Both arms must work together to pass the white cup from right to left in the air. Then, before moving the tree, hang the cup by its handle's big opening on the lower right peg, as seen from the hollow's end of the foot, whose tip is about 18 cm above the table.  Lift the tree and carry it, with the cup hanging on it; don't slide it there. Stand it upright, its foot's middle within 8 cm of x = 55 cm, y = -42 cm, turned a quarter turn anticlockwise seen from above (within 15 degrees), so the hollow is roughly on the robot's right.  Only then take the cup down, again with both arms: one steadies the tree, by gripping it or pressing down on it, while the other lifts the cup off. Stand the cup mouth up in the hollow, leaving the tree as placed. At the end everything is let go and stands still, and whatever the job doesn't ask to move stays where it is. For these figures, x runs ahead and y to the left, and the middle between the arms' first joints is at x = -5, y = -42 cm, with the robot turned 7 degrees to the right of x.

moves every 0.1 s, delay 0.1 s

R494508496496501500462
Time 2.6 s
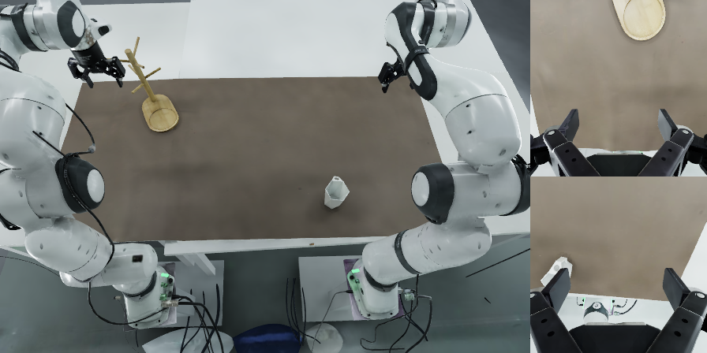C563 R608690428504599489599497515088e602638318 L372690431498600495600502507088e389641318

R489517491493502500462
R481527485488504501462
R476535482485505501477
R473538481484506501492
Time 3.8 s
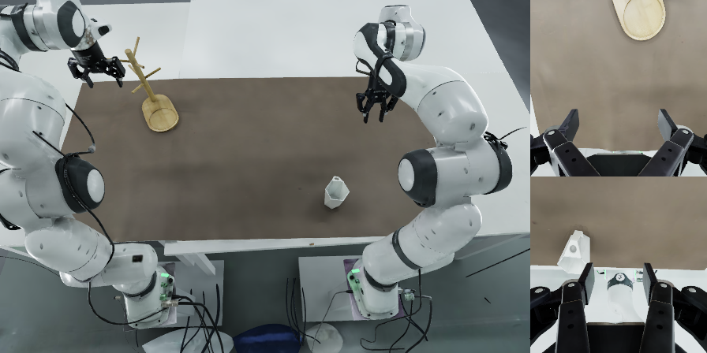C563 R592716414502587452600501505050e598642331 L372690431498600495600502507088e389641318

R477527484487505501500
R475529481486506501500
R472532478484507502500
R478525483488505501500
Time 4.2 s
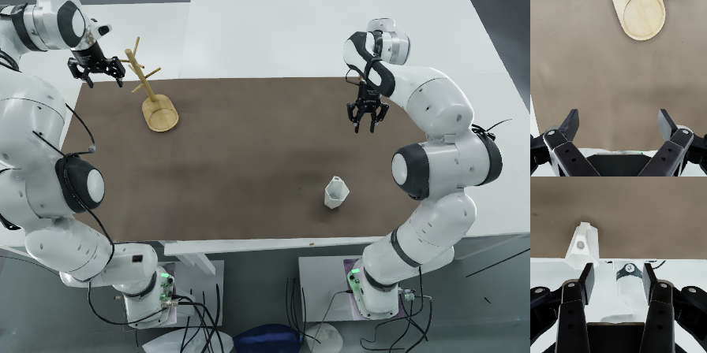C563 R586725409500580440600501500050e597644336 L372690431498600495600502507088e389641318

R478526483487505501500
R476527481486506501500
R472530479484507502500
R478524483487505501500
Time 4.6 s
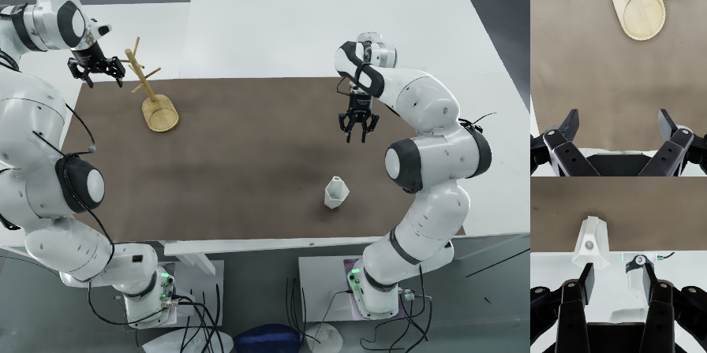C563 R580734404497572431600501496050e595647342 L372690431498600495600502507088e389641318

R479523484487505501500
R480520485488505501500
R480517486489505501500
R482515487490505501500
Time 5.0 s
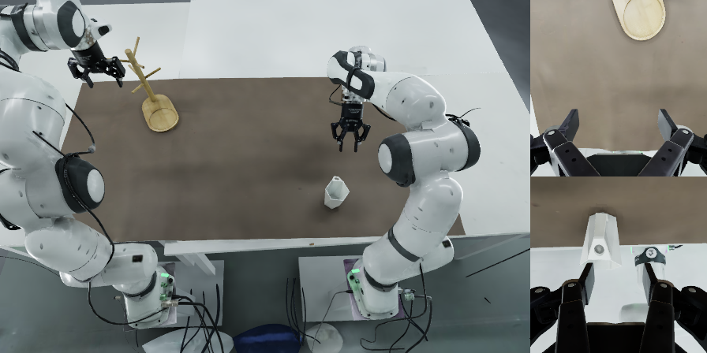C563 R575741400495563423600500493050e593651347 L372690431498600495600502507088e389641318

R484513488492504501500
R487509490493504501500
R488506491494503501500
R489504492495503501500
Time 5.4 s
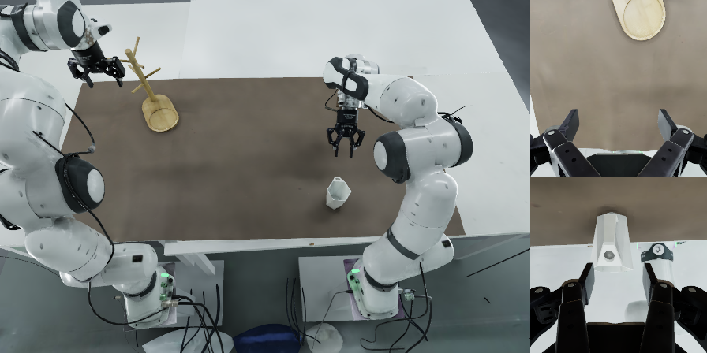C563 R573746398493558419600499491050e592653350 L372690431498600495600502507088e389641318

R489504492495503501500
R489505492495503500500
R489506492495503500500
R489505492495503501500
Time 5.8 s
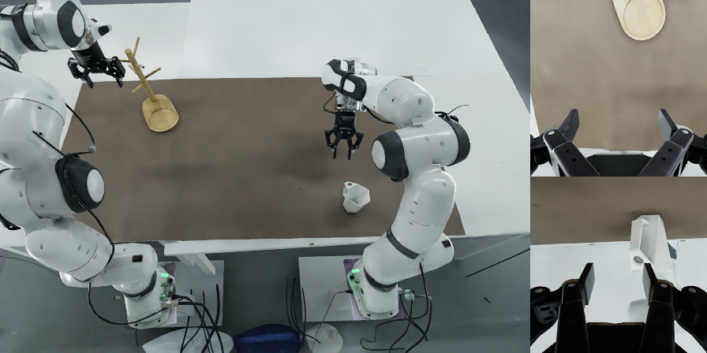C563 R572747397493556418600499490050e592654352 L372690431498600495600502507088e389641318

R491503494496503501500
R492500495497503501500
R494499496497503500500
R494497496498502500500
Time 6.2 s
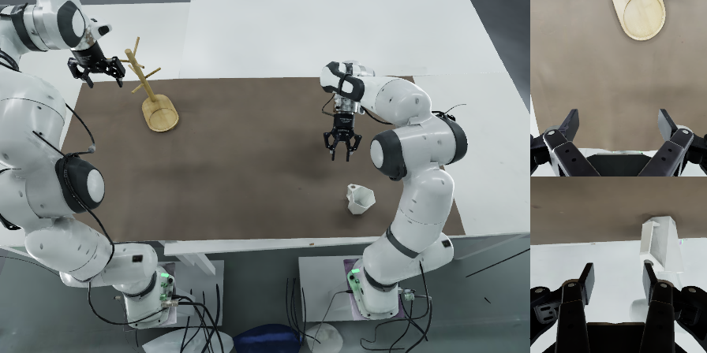C563 R571749396492555417599499490050e591655353 L372690431498600495600502507088e389641318

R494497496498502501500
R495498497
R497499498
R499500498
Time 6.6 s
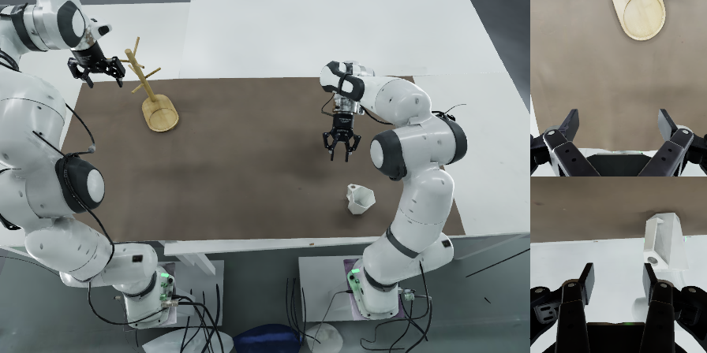C563 R569748395491553416599499489050e591655353 L372690431498600495600502507088e389641318

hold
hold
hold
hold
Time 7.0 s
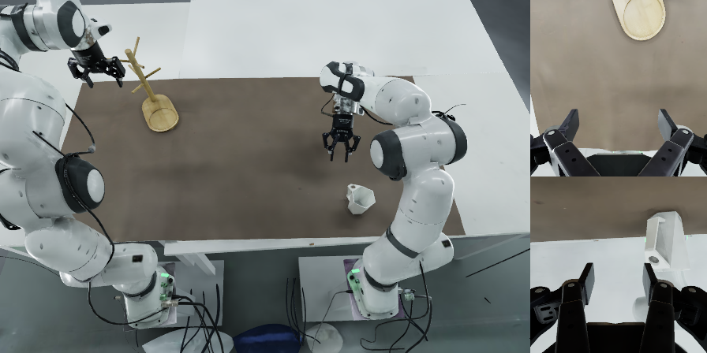C563 R569748395490553416599499488050e591655353 L372690431498600495600502507088e389641318

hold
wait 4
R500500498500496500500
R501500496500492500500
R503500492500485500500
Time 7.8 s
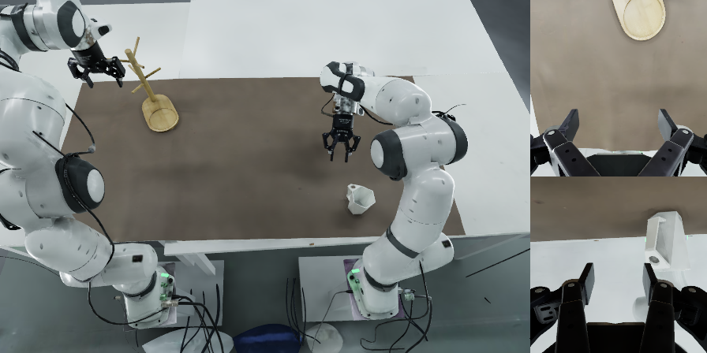C563 R568748395491553415599500489050e591655353 L372690431498600495600502507088e389641318

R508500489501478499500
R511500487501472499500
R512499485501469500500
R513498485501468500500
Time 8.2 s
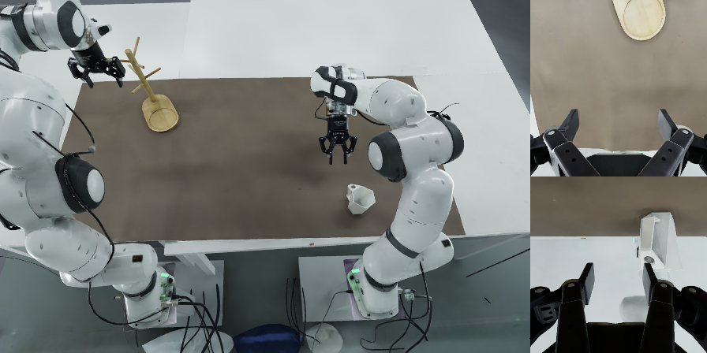C563 R568748392505552415600500505050e589655352 L372690431498600495600502507088e389641318

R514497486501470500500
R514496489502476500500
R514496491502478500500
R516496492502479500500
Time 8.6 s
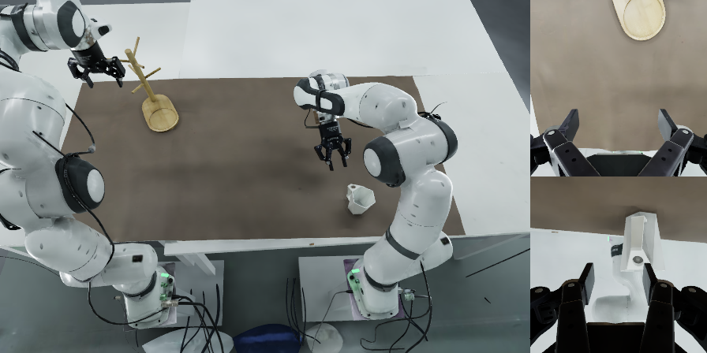C563 R569748387527552419595500531050e585654349 L372690431498600495600502507088e389641318

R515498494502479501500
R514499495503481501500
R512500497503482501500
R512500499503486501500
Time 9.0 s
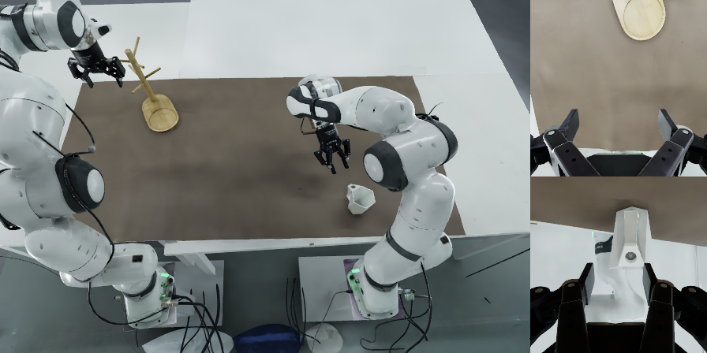C563 R570748385537552423590500544050e584652347 L372690431498600495600502507088e389641318

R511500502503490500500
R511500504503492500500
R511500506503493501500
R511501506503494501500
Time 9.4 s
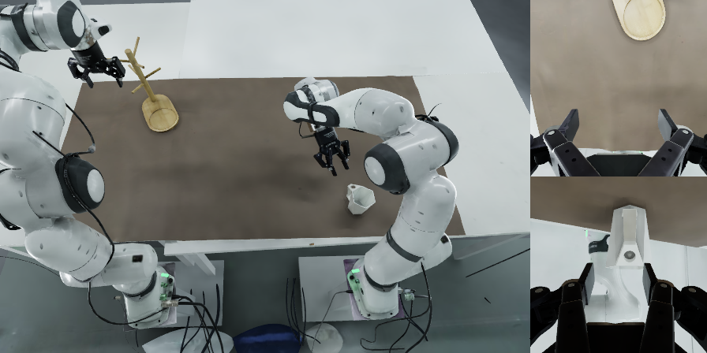C563 R571748383541552425588500548050e584651345 L372690431498600495600502507088e389641318

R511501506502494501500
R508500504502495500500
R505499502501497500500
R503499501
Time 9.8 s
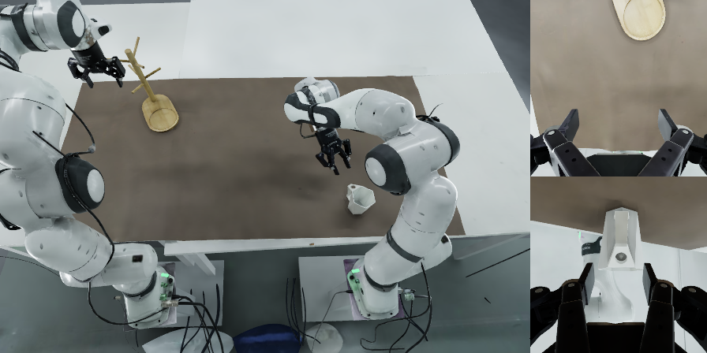C563 R573748385544553428585500552050e584650344 L372690431498600495600502507088e389641318

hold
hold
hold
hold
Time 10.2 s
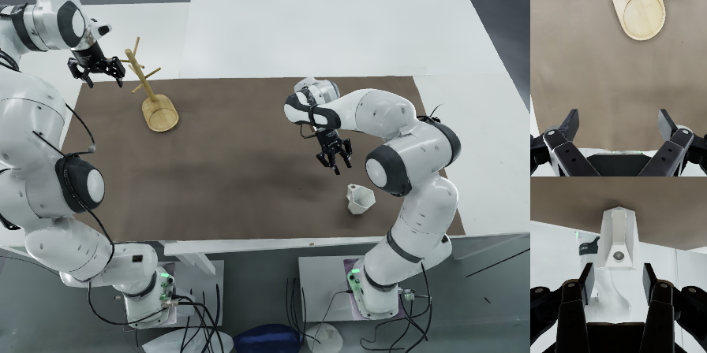C563 R573747385545554428585500553050e584650343 L372690431498600495600502507088e389641318

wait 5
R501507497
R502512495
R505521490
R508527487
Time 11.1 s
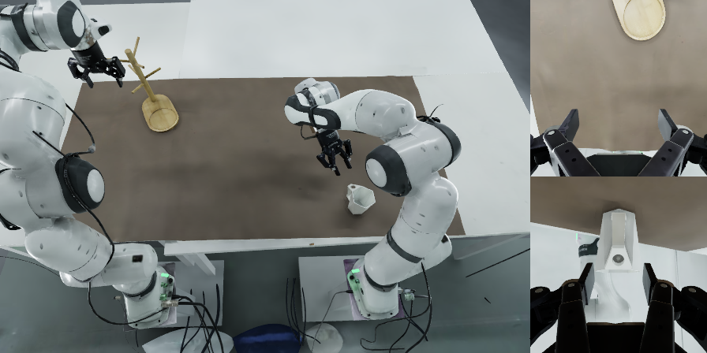C563 R574749384545554429585500553050e584650343 L372690431498600495600502507088e389641318

R510529483
R511527482
R509521485
R509515486
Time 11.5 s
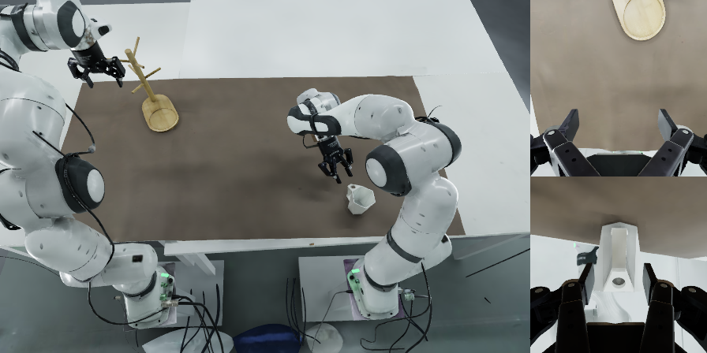C563 R577759379545553428585501553050e584650343 L372690431498600495600502507088e389641318

R508511488
R507508490
R507505491
R506503492
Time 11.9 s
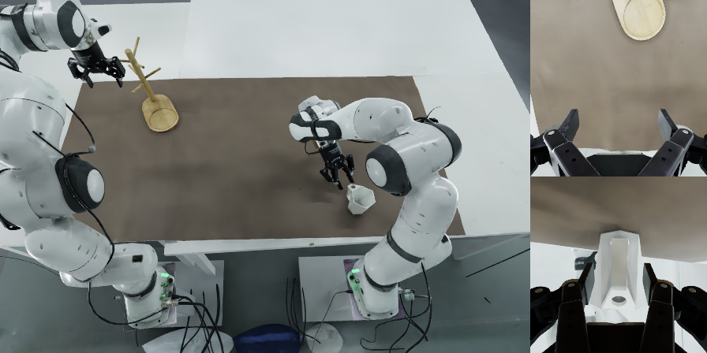C563 R579763376545553428585501553050e584650343 L372690431498600495600502507088e389641318

R505501494
R505500494
R505501494
R506502493
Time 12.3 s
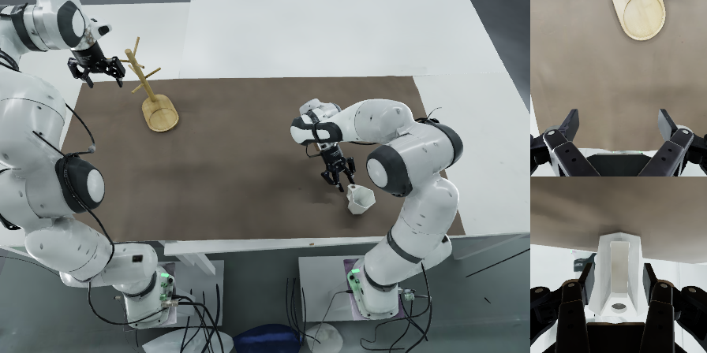C563 R580764374545553428585501553050e585649343 L372690431498600495600502507088e389641318

R505501494
R504500496
R503498498
R502497500
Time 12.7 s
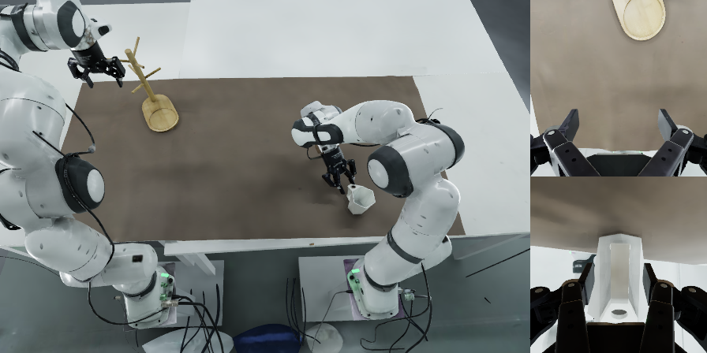C563 R580765373545553428585501553050e585649342 L372690431498600495600502507088e389641318

R502497500501501500460
R502498500501501500460
R502498500501501500460
R501499500501501500466
